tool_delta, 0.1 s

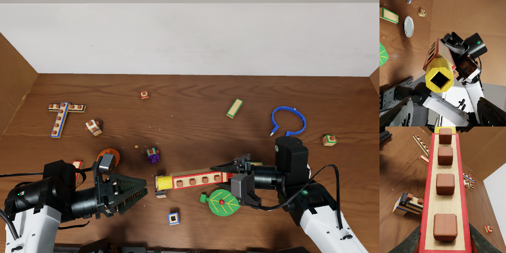R 57 530 154, -96 23 13, -4 -60 80, 31. L -122 488 111, 94 16 29, 14 -99 10, 53. Camera 754, -2 87 49, 100 2 0

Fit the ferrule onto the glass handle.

R500500500500500500469 L525478491519501508501
